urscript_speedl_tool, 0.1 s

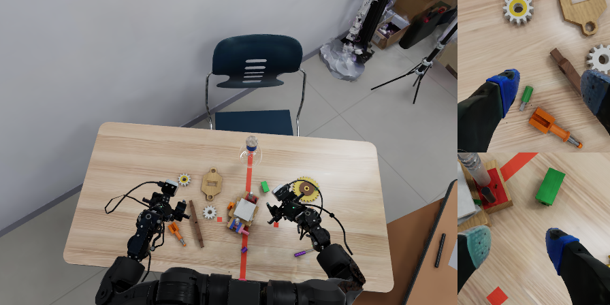R 175 1168 375, -45 70 55, 77 0 64, 43. L -172 1097 353, 24 77 59, 93 -1 -36, 50. Camera 1249, 1 90 44, 100 -1 0

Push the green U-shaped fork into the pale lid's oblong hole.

speedl(in_tool([0.075, 0.040, 0.098, -0.72, -0.01, 0.70]), a=5) # right
rq_move(142) # right
speedl(in_tool([0.000, 0.000, 0.000, 0.00, 0.00, 0.00]), a=5) # left
rq_move(120) # left
